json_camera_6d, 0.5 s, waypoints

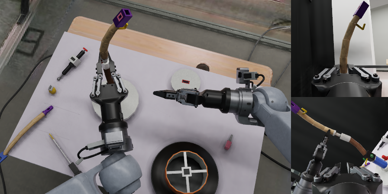R 32 -10 821, -99 -11 7, 9 -14 99, 16. L -104 -104 762, -15 -96 23, 99 -12 12, 20. Camera 983, 0 -39 -92
{"right": {"position": [0.032, -0.010, 0.821], "rotation": [0.095, -0.985, -0.144, 0.088, -0.136, 0.987], "gripper": 0.016}, "left": {"position": [-0.104, -0.104, 0.762], "rotation": [0.083, -0.245, -0.966, 0.985, -0.125, 0.116], "gripper": 0.020}}

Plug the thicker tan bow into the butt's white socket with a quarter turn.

{"right": {"position": [0.032, -0.010, 0.821], "rotation": [0.095, -0.985, -0.145, 0.088, -0.136, 0.987], "gripper": 0.017}, "left": {"position": [-0.105, -0.106, 0.761], "rotation": [0.075, -0.235, -0.969, 0.986, -0.128, 0.107], "gripper": 0.000}}
